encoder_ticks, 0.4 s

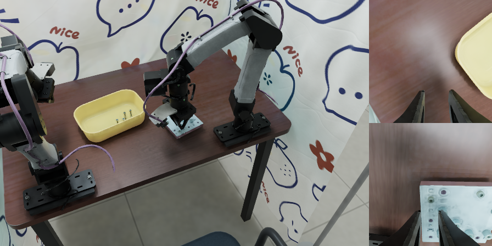R joints 74 82 49 -58 0 -28, 61 -101 73, -1 -2 -100, 98 20 -1, 18. L joints 0 66 53 -56 11 25, 252 276 164, 37 -20 -91, -47 -88 0, 24. Camera -623 190 828, 64 -29 -71, -41 -91 0
2884,2984,2609,1386,2047,1730,18,2047,2794,2654,1414,2177,2338,24

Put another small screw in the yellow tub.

2883,2993,2588,1425,2046,1734,16,2047,2794,2654,1414,2177,2338,24
